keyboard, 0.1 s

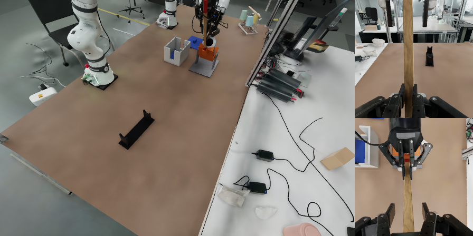R 190 428 954, 10 99 12, 90 -4 -44, 52. L 217 529 1012, -40 37 -84, -90 0 43, 17. Camera 861, 5 82 58, 100 -7 0

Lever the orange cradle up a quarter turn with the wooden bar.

L> x17
